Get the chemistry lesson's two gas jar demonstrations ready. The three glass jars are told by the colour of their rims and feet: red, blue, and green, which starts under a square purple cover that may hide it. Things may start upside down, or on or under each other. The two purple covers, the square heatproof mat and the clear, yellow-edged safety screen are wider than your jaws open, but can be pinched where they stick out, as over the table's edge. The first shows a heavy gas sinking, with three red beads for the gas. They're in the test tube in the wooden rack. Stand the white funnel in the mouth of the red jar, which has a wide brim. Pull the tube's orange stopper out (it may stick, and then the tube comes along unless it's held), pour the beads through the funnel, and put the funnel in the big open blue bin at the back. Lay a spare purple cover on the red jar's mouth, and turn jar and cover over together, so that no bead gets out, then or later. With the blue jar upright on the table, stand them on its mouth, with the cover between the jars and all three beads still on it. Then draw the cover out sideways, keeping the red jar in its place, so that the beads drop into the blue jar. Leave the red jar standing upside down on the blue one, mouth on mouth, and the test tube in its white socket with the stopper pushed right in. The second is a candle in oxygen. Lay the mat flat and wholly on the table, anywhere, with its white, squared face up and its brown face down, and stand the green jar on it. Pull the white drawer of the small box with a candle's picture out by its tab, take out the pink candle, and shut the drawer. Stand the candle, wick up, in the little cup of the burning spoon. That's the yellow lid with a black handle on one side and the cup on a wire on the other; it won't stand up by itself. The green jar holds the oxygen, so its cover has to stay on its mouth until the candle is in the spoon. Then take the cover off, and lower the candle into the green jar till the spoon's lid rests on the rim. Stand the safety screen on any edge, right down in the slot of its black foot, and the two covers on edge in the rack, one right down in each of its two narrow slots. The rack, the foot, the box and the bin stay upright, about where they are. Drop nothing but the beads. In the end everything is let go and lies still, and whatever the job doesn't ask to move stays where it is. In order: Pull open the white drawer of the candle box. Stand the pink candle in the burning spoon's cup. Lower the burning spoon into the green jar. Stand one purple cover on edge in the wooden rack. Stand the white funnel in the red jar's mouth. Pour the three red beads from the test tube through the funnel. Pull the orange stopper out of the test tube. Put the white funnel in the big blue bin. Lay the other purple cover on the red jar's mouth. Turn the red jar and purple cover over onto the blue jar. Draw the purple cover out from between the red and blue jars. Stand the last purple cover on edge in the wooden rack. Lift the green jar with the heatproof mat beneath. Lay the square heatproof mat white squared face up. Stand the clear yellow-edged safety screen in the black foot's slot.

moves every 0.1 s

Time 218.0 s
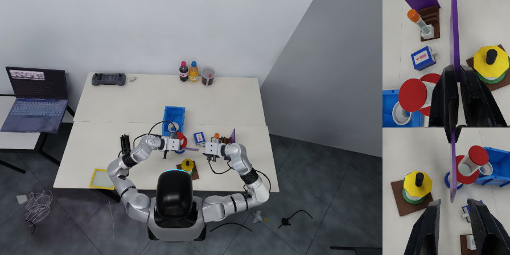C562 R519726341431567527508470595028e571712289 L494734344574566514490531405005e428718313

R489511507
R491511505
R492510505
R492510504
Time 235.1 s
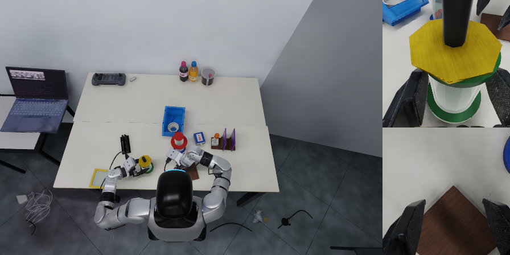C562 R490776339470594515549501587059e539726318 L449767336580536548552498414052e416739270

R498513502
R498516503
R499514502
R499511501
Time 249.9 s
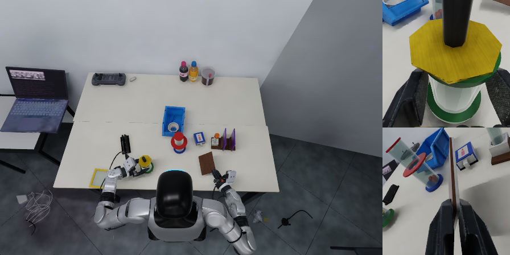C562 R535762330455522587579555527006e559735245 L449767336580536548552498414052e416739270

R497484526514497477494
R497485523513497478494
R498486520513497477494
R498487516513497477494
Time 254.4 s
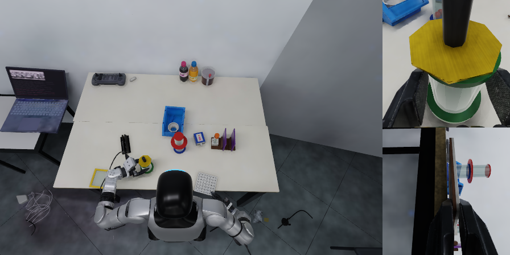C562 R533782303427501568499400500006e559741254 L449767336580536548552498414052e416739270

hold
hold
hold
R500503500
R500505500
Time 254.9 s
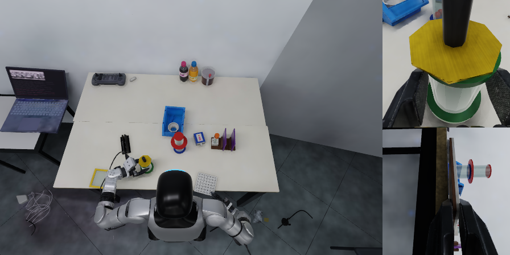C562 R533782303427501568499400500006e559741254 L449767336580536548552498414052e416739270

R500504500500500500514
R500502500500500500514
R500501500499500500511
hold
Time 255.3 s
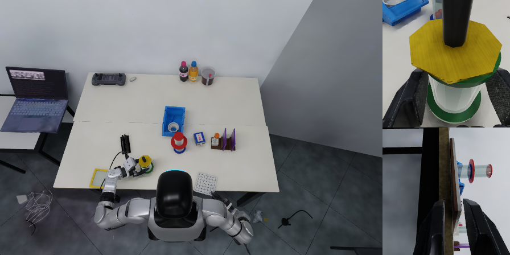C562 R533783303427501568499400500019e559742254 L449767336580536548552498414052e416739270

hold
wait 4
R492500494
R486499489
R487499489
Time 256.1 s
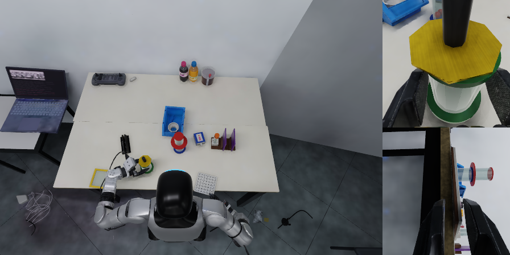C562 R530783301427502568499400502019e559741252 L449767336580536548552498414052e416739270

R488499492501499499500
R489500492500499498500e503493495
R488499492499500498500e503492494
R492499494
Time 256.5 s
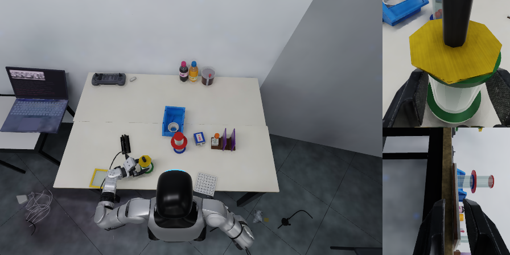C562 R526783298426504567497400502019e559739250 L449767336580536548552498414052e416739270

R494498498496500496500
R495499500492499491500
R494496501490498488486
R494495503489498487486
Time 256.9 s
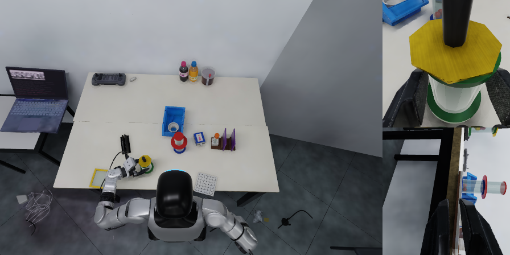C562 R524783297425520563484402513006e561734248 L449767336580536548552498414052e416739270

R495494504491498488494
R495495504491498490500
R496496504493499492500
R497496503495500494500
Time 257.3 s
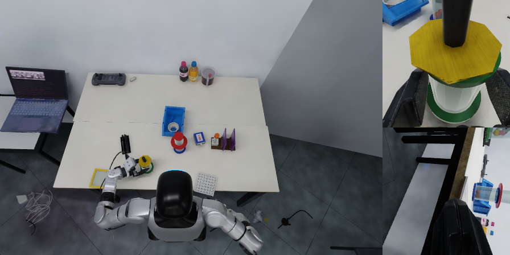C562 R523783297427537558471407523001e564728247 L449767336580536548552498414052e416739270

R498497503498501497500
R499497502
R501498503
R501498502
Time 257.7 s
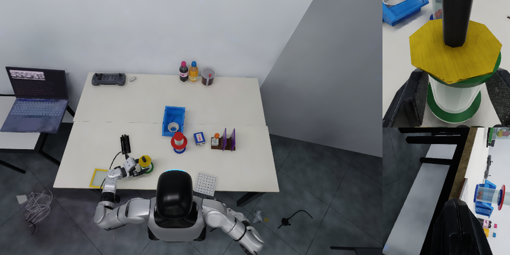C562 R522782297428539557469408524001e564727246 L449767336580536548552498414052e416739270

R501499502
R501498502
R501499502
hold
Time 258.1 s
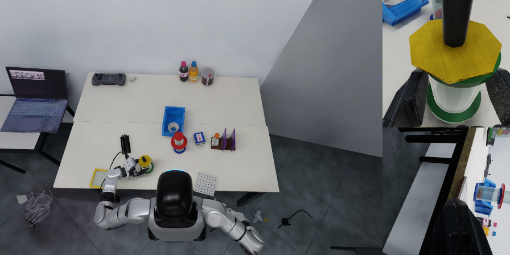C562 R523782298428539558470408524001e564727246 L449767336580536548552498414052e416739270

hold
hold
R500499504
R500498508
R501499513
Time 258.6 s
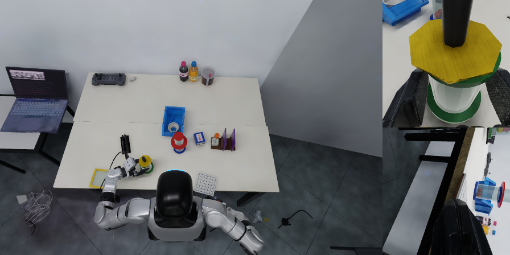C562 R523782299429539558470408524001e564728247 L449767336580536548552498414052e416739270

R502499514
R504500514
R506501514
R506501515
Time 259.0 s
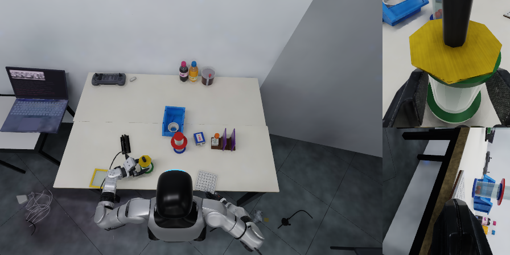C562 R524781305428538558470407523001e565729250 L449767336580536548552498414052e416739270

R506501515
R505501513
R505501512
R504501510
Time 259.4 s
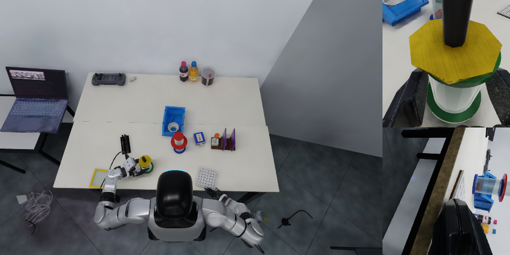C562 R525781309428538558470407524001e566731253 L449767336580536548552498414052e416739270

R504501506
R503501506
R503501507
R503500509
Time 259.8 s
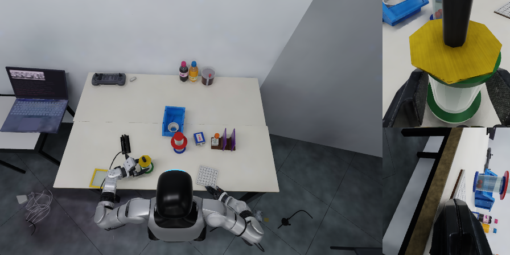C562 R526781311428538558470408524001e566731255 L449767336580536548552498414052e416739270

R503500507
R502501504
R502501502
R501501501
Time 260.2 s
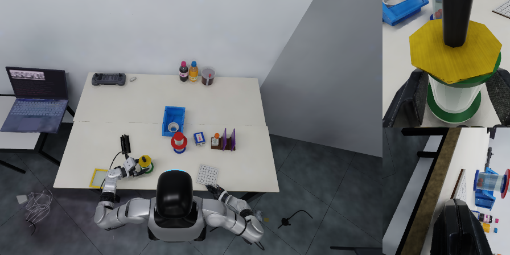C562 R526782312428539558470408524001e566732256 L449767336580536548552498414052e416739270

hold
hold
hold
hold
hold
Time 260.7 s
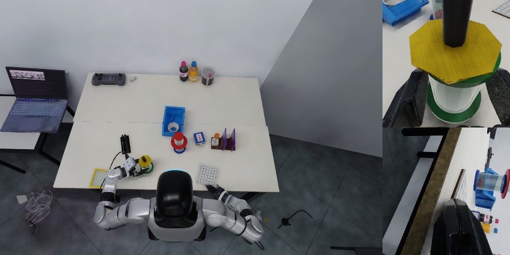C562 R526782313428539558470408524001e567731256 L449767336580536548552498414052e416739270

hold
R503492495499501501519 L513498498500503500490
R506485490499503502519 L527496497500505500490
R518478494499507505511 L539495494500508500490
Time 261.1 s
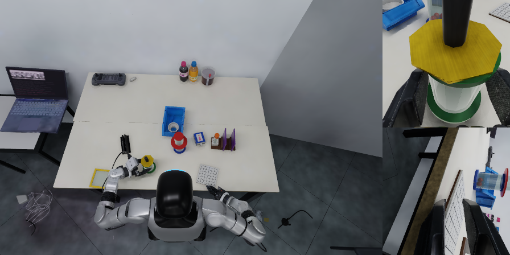C562 R528779310429539558472408528018e567728254 L454766335582536546549498413052e416739270

R527474502500511507500 L543495494500509500490
R528475507501511507500 L537496494500507500490
R533481507499513508500 L537496494499507500490
R538486508499514509500 L540496493499507500490
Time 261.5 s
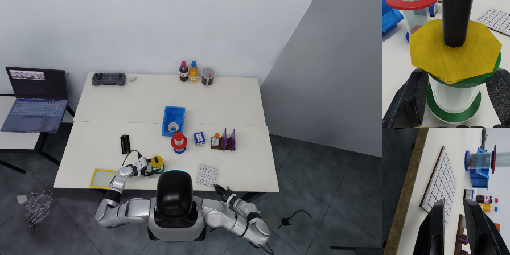C562 R538773311434535567483407532019e569722253 L466764334585536539542499409052e417740272

R537490507498513508500 L537496494499507500490
R535492506498513508500 L539497492499508500490
R535492505498513508500 L540498493499508501490
R532494504499512507500 L538498492500507500490
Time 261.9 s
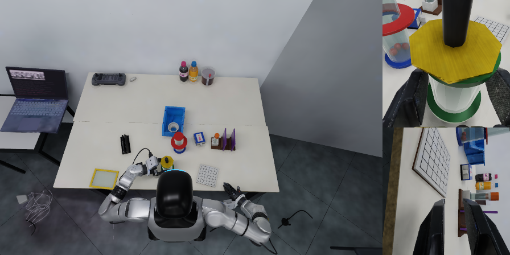C562 R550770312441531575498407536019e570720255 L479762333588536532534499406052e419742277

R527495504499510505500 L538500492499507500490
R522496503499508505500 L540501492499508500490
R518497501498506504500 L537500492500508500490
R511498500499504502500 L538502491499508501490
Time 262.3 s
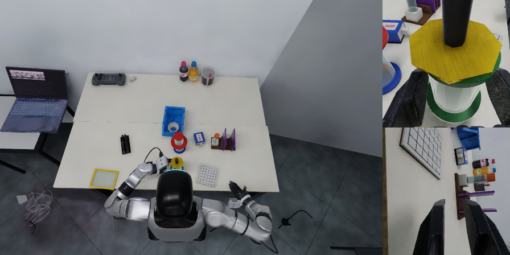C562 R556769313446529579506407537019e570720256 L491762331590536525527498404052e423745283

R506499499 L540503491500508501490
R503500500 L538502492500508500490
R503500500 L538504491500508500490
R503500500 L539506492500508501490
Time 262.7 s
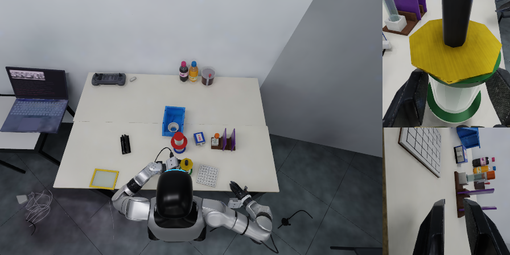C562 R557769313447529580506407537019e570720256 L503762329592536517519498402052e429748290

R502500499 L537505492500507501490
L537506492500507501490
L539506492500508501490
L537504493500508500490
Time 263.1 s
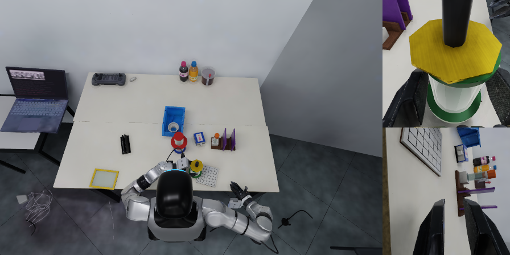C562 R557769313447529580506408538019e570720256 L515764328593537510511498401052e438751296

L534505493501507501490
L531505493501506501490
L531502492501506500490
L524502494501505500490
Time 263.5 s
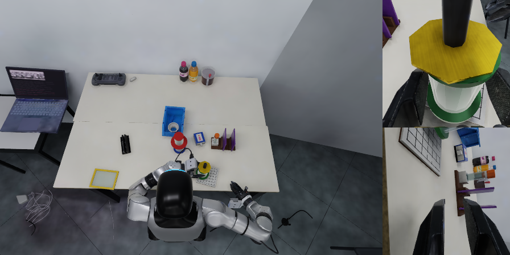C562 R557769313447529580506408537019e570720256 L524766327592538505506497400052e445751299

L519503494502505500490
L515505495502504500490
L514505495502504499490
L513503495502504499490
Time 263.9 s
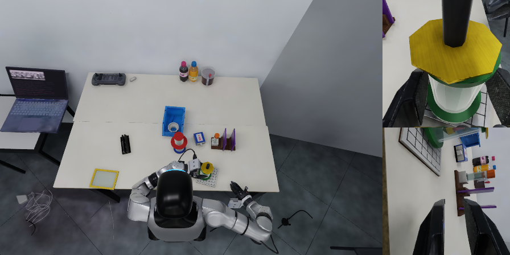C562 R557769313447529580506407537019e570720256 L527769327592539503505497400052e448751300

L510502495503504498490
L508502494503503498490
L508502495502503498490
L507503494501503499490
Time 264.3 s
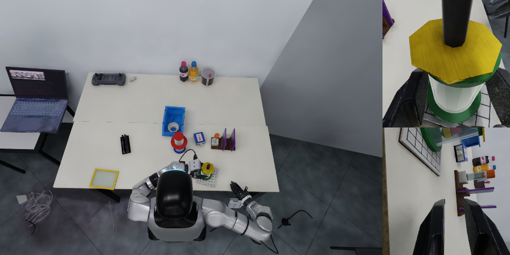C562 R557769313447529580506407537019e570720256 L528770327593537503504498400052e448752300

L507503494
L506503493
L505503493
L505502493
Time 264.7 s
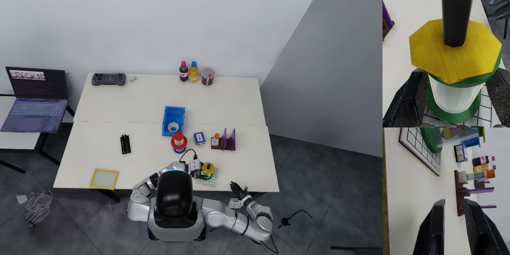C562 R557769313447529580506407537019e570720256 L529770327593536503504499400052e449752300

L505502493
L505502493
L504502494
L502502496
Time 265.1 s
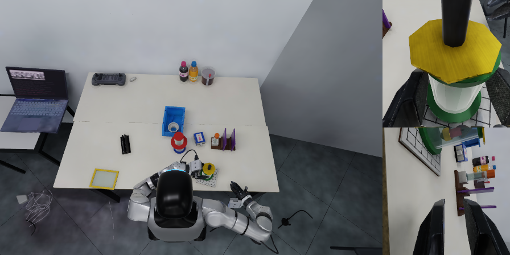C562 R557769313447529580506407537019e570720256 L530770326593536502503499400052e449752300

L501502497
L500502498
L500502498
L500501498
hold
L500501499500500501522
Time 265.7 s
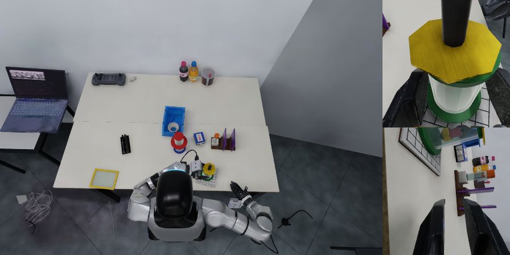C562 R557769313447529580506407537019e570720256 L530770326593536502502499400053e449752300

L500501500500500501522
L500500500500500500518
L500494505502498498500
L500495505502498498500
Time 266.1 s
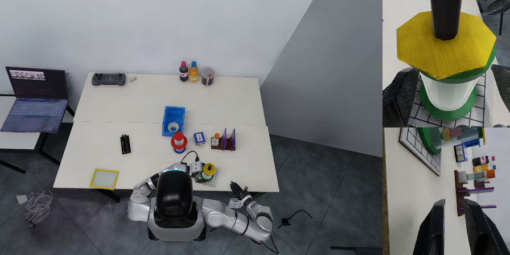C562 R557769313447529580506407537019e570720256 L530771324592538500501498400072e449752300

L500496504
L500498503
L500499502
hold
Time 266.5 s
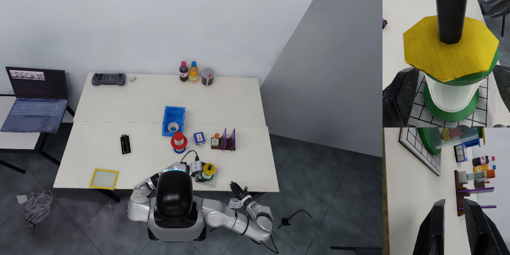C562 R557769313447529580506407537019e570720256 L530771325593537501502499400072e449752300

L486494500
L473488500
L463486501499499501500
L463485500497499501500
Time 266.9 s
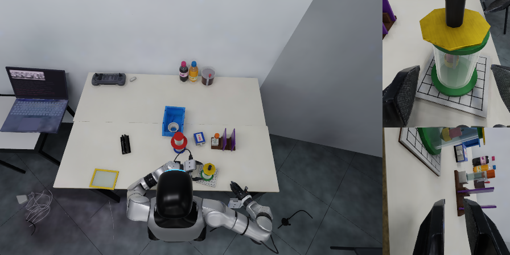C562 R557769313447529580506407537019e570720256 L520768326592539503504500400072e442751299

L464488503496497502500
L464494507495495505488
L464499512493493507488
L462503515492491509492
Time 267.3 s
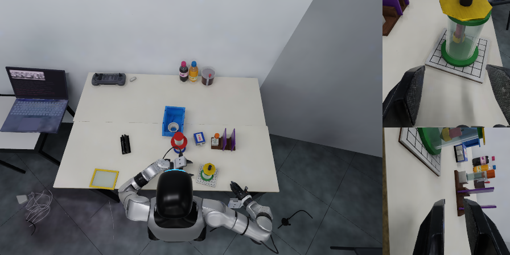C562 R557769313447529580506407537019e570720256 L507766329589545507510495401061e433747297

L475502510494493505500
L473503511494493506500
L469504512494492507500
L459506516493490510500
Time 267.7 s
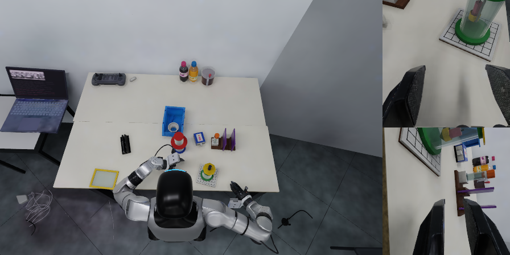C562 R557769313447529580506407537019e570720256 L497768333584553512520490403060e429744297

L473502512495493506500
L472502511494492506500
L467502514494491507500
L457503517493488509500
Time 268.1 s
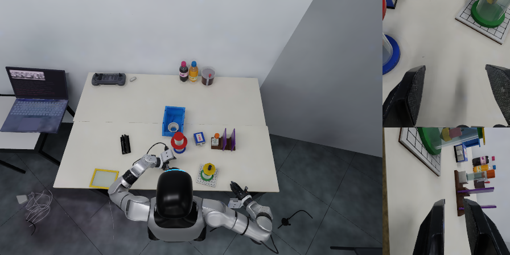C562 R557769313447529580506407537019e570720256 L487769337578561515530486406060e425741296

L470502513495492506500
L470500512495491505500
L465500512495489506500
L455500515494487509500
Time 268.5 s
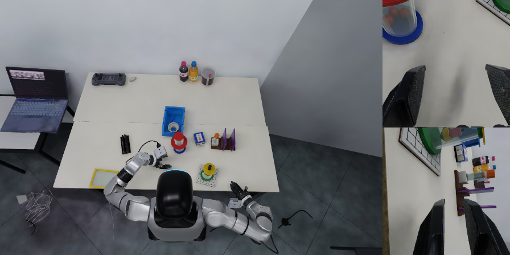C562 R557769313447529580506407537019e570720256 L476769340571568519540484410060e421737295

L468499511496490506500
L467499510496490505500
L463497510496488505500
L453497512495485508500
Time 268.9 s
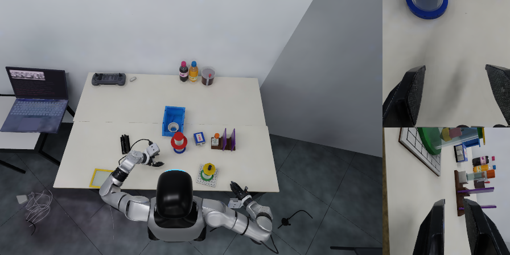C562 R557769313447529580506407537019e570720256 L465769343563574524551484416060e418733294

L468498508496489505500
L467497507497489505500
L463494508497487505500
L453493509496484507500
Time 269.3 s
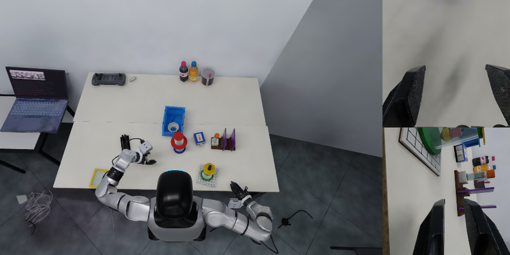C562 R557769313447529580506407537019e570720256 L454768345555579528562484423060e416729293

L452493508496484506500
L451492508497483506500
L451491508498483506500
L451491506497483506500
